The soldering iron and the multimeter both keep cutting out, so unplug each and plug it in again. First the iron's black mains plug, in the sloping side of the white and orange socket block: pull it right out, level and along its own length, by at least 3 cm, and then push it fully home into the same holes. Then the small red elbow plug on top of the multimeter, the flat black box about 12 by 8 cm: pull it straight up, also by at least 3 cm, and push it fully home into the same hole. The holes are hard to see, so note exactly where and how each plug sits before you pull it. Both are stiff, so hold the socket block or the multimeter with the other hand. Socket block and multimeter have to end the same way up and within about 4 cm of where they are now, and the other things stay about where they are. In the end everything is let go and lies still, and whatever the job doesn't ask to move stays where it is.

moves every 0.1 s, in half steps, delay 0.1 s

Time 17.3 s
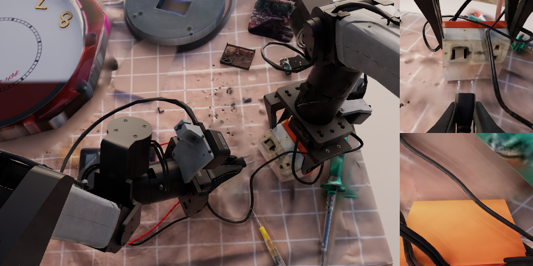C562 R522673331476596484549498413081 L501674326585540534539496408016

R509504498 L506480514510502494490
R509504498 L506480514510502494490
R509504498 L506480514510502494490
R509504498 L506480514510502494490
R509504498 L506480516510502494490
R509504498 L506482514510502494490
R509504498 L506488508507502496490
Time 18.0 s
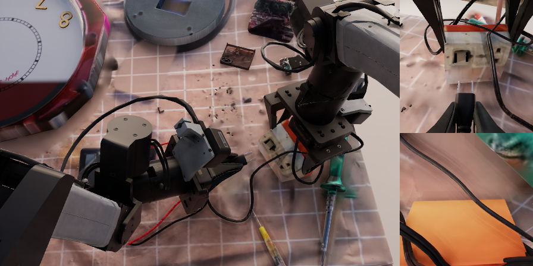C562 R522673331476596483550498413081 L502672327586538535539498408016

R509504498 L503492505
R509504498 L503494503
R507504498 L501494502
R507504498 L501494502
R507506498 L501494502
R507504498 L501494502
R507504498 L501494502
R507504498 L501494502
R507504498 L501494502
R507504498 L501494502
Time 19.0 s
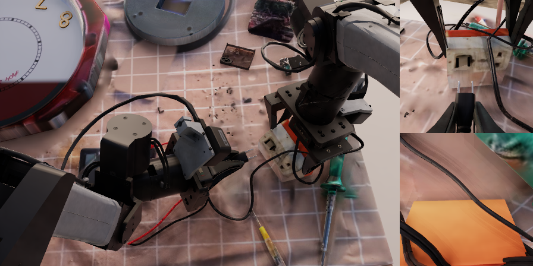C562 R522673331476596483550498413081 L502672328586537535538499408016

R507504498 L501496502
R507504498 L501498502
R507504498
R507504498
R507504498
